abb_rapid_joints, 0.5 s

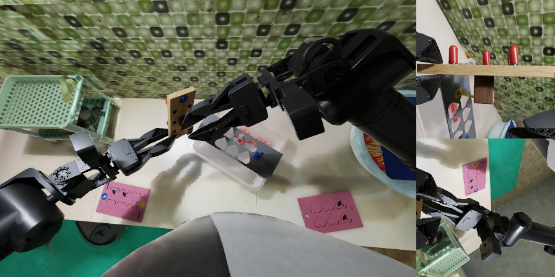R joints -36 -36 53 -116 -3 -18 62, 246 113 280, -34 85 -41, 49 53 69, 23. L joints 72 59 21 -132 38 -9 -17, 269 189 161, 58 -72 -38, -76 -65 8, 14. Camera 144 44 607, 26 8 -96, 6 -100 -6
T_ROB_R: MoveAbsJ [-36.1,-35.9,53.0,-116.3,-2.7,-17.6,62.4], vmax, fine, tool0;
T_ROB_R: g_MoveTo 22.7;
T_ROB_L: MoveAbsJ [72.1,59.2,21.1,-131.7,37.5,-9.5,-17.1], vmax, fine, tool0;
T_ROB_L: g_MoveTo 14.0;

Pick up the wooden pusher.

T_ROB_R: MoveAbsJ [-57.7,-23.4,59.5,-118.1,21.9,-37.2,81.2], vmax, fine, tool0;
T_ROB_R: g_MoveTo 23.1;
T_ROB_L: g_MoveTo 0.0;
